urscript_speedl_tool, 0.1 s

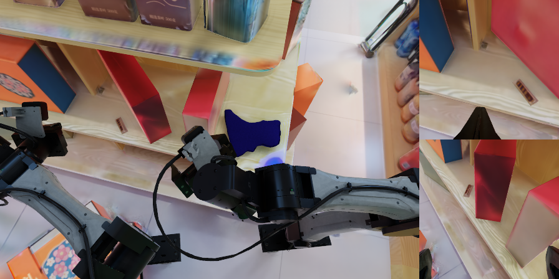R -52 508 236, -58 42 70, 74 -8 67, 91. L -404 562 339, -5 50 86, 100 1 5, 0. Camera 1103, -2 88 47, 100 2 0

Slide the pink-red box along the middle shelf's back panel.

speedl(in_tool([-0.001, 0.001, 0.006, 0.02, 0.02, -0.02]), a=5) # right
rq_move(19) # right
speedl(in_tool([-0.043, 0.084, 0.102, -0.53, -0.02, 0.28]), a=5) # left
rq_move(255) # left
